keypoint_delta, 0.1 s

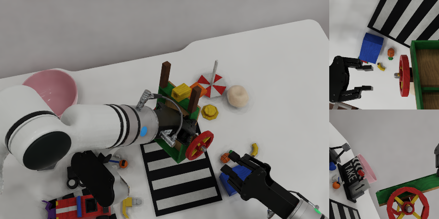R 136 652 216, -74 7 67, 29 -87 40, 33. L 44 561 267, 56 73 38, -66 12 74, 4. Camera 804, 0 89 46, 100 0 0

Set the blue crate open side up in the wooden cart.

R499500498499500499499500499 L500500500503499497497501503
